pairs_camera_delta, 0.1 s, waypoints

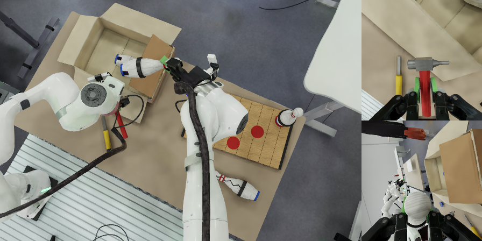R -50 -192 974, -65 -60 46, 19 46 87, 26. L -260 -48 1144, -4 6 100, 94 -34 6, 18. Camera 1262, -1 -17 -99

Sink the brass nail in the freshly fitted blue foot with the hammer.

R: position x=+86 y=+83 z=-43 rotation rx=+6.0 ry=+15.5 rz=-4.2 grip=-26 | L: position x=+26 y=+105 z=+57 rotation rx=+0.2 ry=-0.8 rz=-8.9 grip=-18
